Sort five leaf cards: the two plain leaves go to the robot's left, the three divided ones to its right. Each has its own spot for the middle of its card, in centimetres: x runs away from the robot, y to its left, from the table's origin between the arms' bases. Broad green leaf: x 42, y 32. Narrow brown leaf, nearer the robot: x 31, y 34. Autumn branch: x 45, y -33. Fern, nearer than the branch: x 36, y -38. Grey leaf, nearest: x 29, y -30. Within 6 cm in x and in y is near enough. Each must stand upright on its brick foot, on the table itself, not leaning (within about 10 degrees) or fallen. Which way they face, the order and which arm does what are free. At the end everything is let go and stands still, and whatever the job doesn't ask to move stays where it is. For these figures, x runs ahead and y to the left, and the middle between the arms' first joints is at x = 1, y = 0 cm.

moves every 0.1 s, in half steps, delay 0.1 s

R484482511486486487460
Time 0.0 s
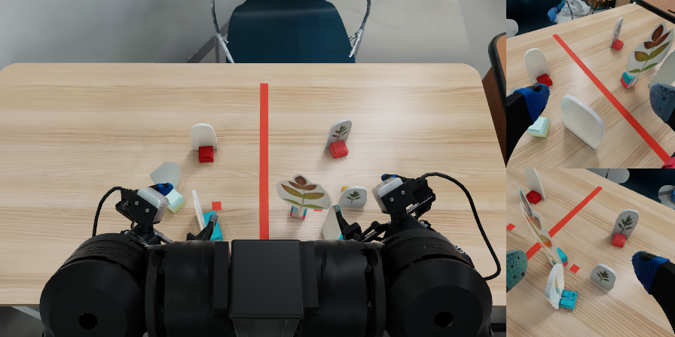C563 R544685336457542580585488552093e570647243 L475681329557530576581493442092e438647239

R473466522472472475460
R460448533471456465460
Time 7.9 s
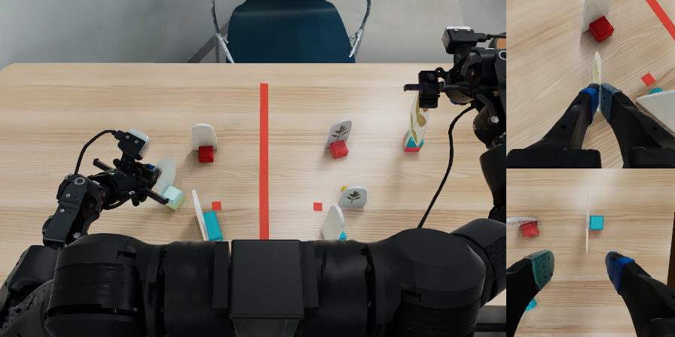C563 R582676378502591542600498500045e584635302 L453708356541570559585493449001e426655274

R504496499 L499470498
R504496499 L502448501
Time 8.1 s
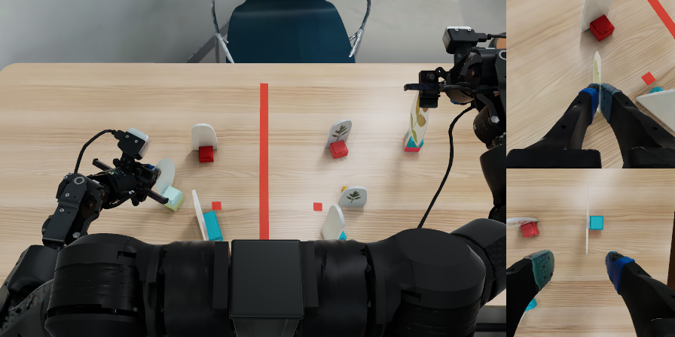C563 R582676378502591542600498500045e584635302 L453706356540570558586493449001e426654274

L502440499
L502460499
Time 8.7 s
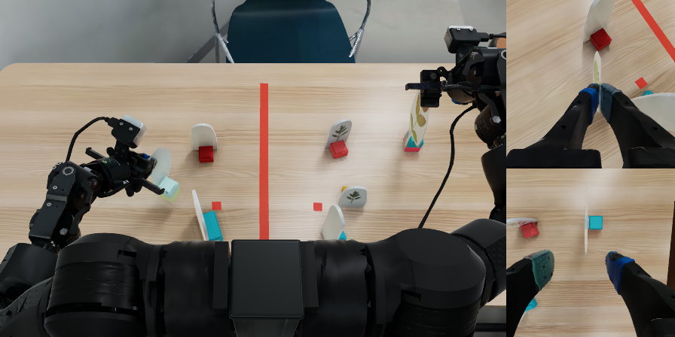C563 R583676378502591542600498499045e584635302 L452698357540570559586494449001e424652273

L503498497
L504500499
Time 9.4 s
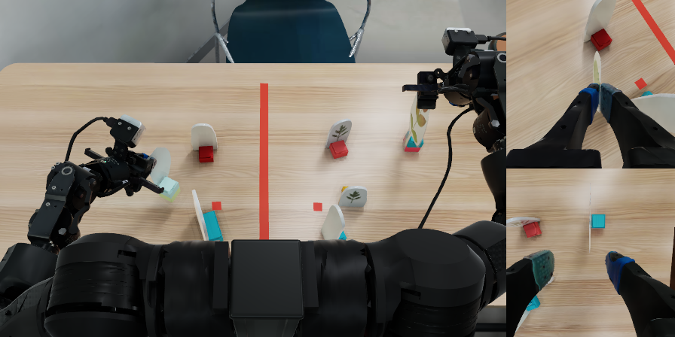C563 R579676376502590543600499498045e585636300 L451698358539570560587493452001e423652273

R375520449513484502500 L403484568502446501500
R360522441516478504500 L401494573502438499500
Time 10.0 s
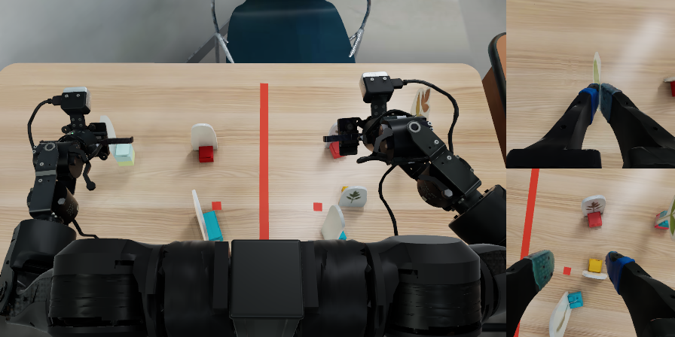C563 R542681361490581558599502515045e584644291 L423699375500570572600494506001e429656284

R350516438519474509500e439576478 L485546513498486501500
R349518434518476511500 L497534505
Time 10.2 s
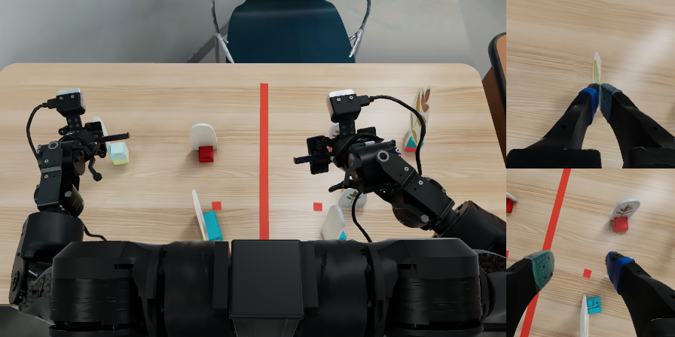C563 R528682356483576563597502524045e580650289 L420704377494570572599494514001e431657287

R352518435518476511500 L503522503
R352520435517476509500 L503510503502500499540
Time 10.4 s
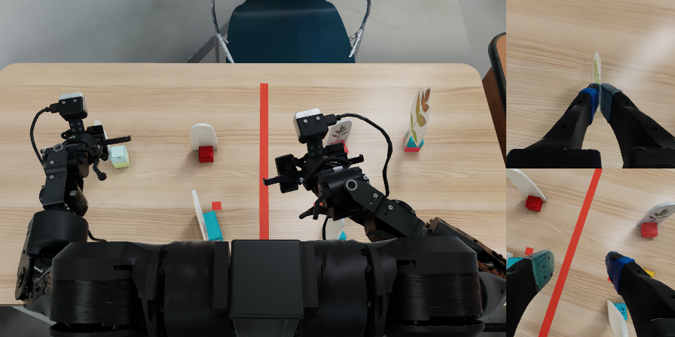C563 R514684350476570567595503531045e573656288 L419707377493570571599494516001e432657288

R354520437517478508500e402560458 L505504503501500498540
R361528439512480507500e394554444 L507502502499500498535
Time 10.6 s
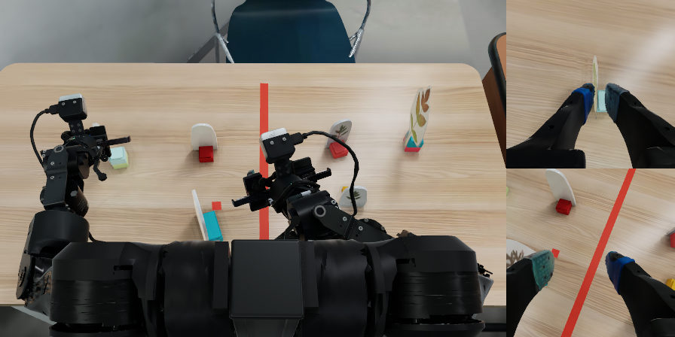C563 R500685345469564570592502538045e565662286 L419707377492570571598494516020e432657288

R365536440508484506500 L504502501500500500515
R397534455507488502500 L507502502
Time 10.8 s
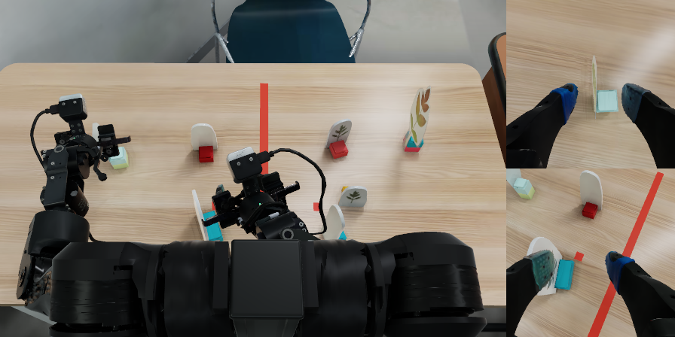C563 R487687339464560571590503543045e556666281 L419707378492570571598494516043e432657288

R419528466505490503500e434512459 L507504502
R459516483e460506464 L504502501
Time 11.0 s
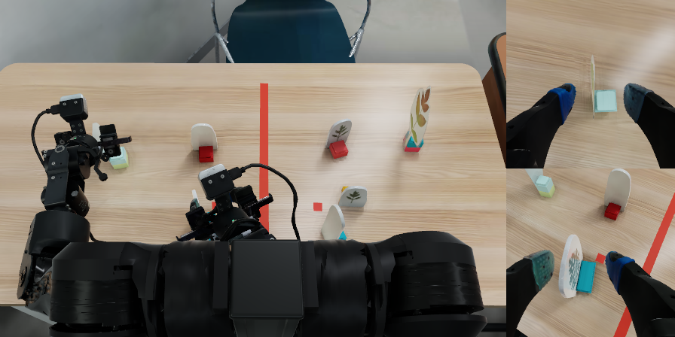C563 R477690335460558571588503547045e549668279 L419708378493570571598494516045e433657289

R484508488
R500500500500500500500
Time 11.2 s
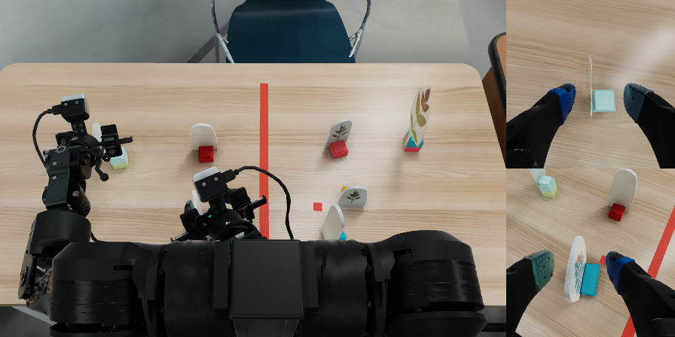C563 R476691336460557572588503547045e547669277 L420708378493570571598494516045e433658289

R500500500500500500500
R509490508
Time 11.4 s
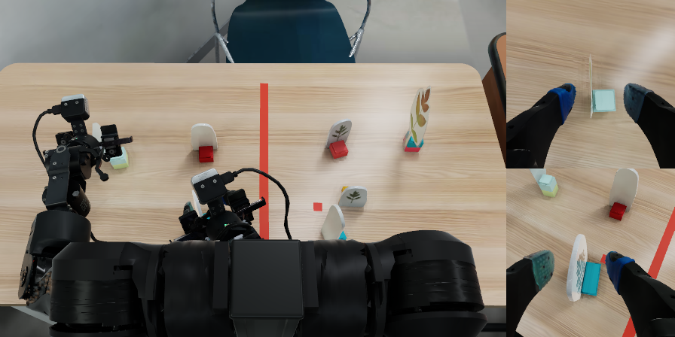C563 R476692335460558571588503547045e547669277 L420708378493570571599494516045e433658289

R506494505
R503496503
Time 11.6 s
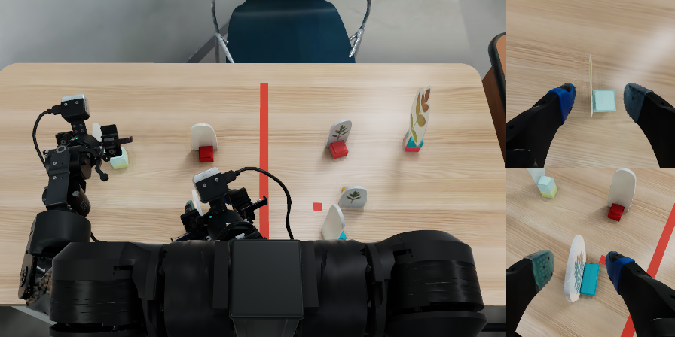C563 R477691336461557572589503546045e547669277 L420708378493570571599494516045e433658289

hold
hold
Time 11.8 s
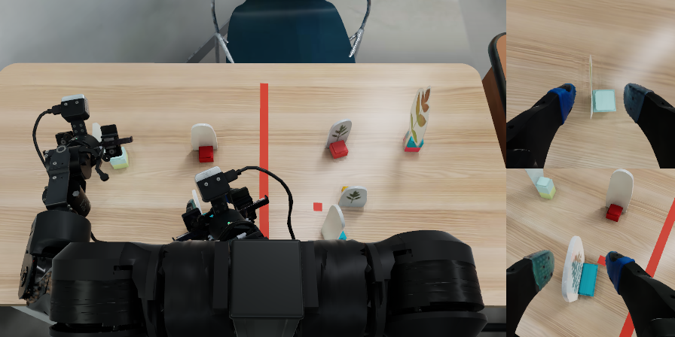C563 R477691336461557572589503546045e547669277 L420708378493570571599494516045e433658289

R484498503486490489515 L501478496
R470498503472480481515 L500456494
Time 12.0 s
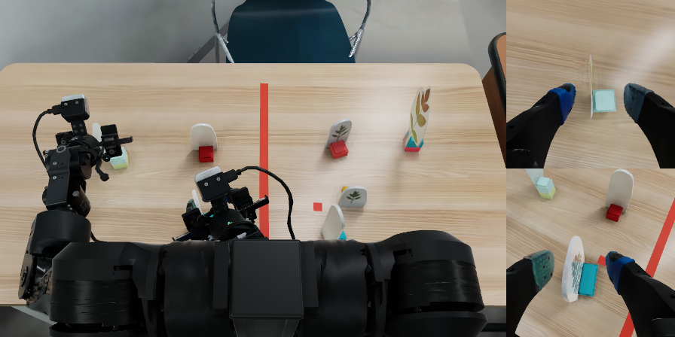C563 R477692335461560570588502547048e547669278 L420707378493570571598494516045e433658288

R469510509467472479508e456496555 L500438477
R483538507461470474500e464492554 L497434461
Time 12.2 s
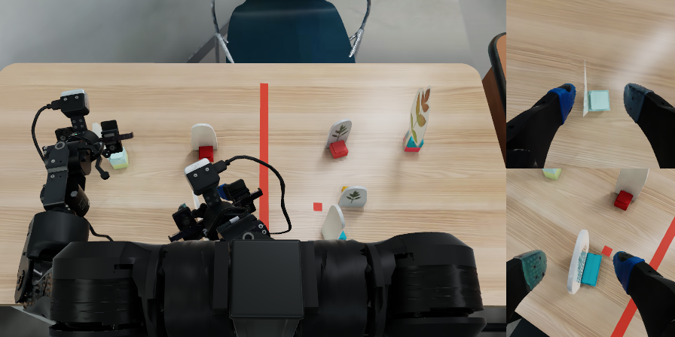C563 R474692336460570559584501555059e544668283 L421702377493569572598493516045e431657286

R497560503474484483500 L503450455
R497554509494496495500 L505464459
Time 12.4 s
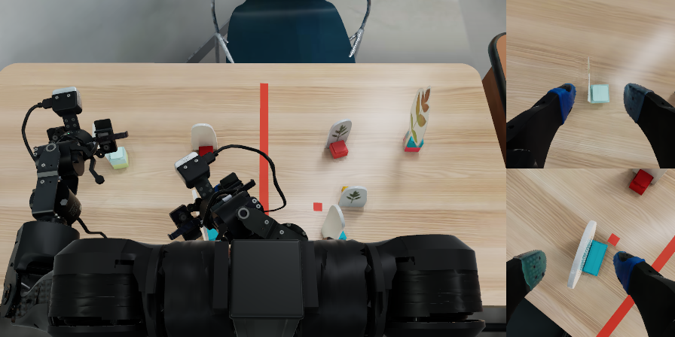C563 R473697336462580546579502562059e541668287 L420696373492569572598494517045e429656282

R497540497498498499465 L502484472
R498516494498498499465 L499494490
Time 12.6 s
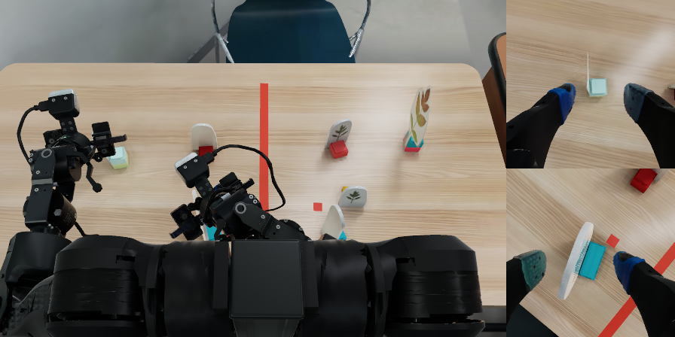C563 R473702337463582544578502562053e541668288 L421694370493569572598494516045e427655278

R496500499501498502465e508496512
R496498499501498502483e509496516
